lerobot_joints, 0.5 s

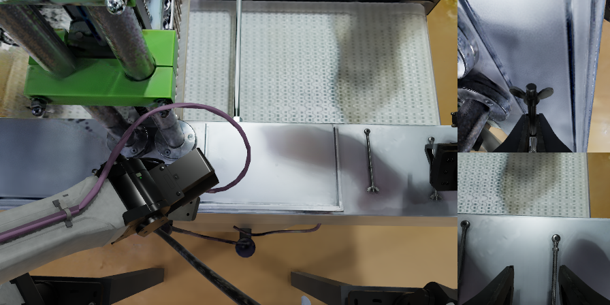R joints -20 66 26 -15 -13 -19, 271 -363 78, 60 2 -80, 5 -100 1, 34. L joints -54 92 48 -49 -26 46, 199 157 55, 32 29 -90, -94 22 -27, 5. Camera 89 -4 696, 26 1 -97, 3 -100 0
{"right_j1.pos": -20.0, "right_j2.pos": 65.7, "right_j3.pos": 25.7, "right_j4.pos": -14.9, "right_j5.pos": -13.0, "right_j6.pos": -19.2, "right_grip.pos": 37, "left_j1.pos": -53.7, "left_j2.pos": 92.5, "left_j3.pos": 48.1, "left_j4.pos": -48.6, "left_j5.pos": -25.8, "left_j6.pos": 46.0, "left_grip.pos": 5}

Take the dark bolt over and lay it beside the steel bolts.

{"right_j1.pos": -0.5, "right_j2.pos": 77.7, "right_j3.pos": 41.3, "right_j4.pos": -38.1, "right_j5.pos": -11.1, "right_j6.pos": -3.1, "right_grip.pos": 37, "left_j1.pos": -61.1, "left_j2.pos": 105.2, "left_j3.pos": 65.1, "left_j4.pos": -53.9, "left_j5.pos": -23.4, "left_j6.pos": 48.2, "left_grip.pos": 0}
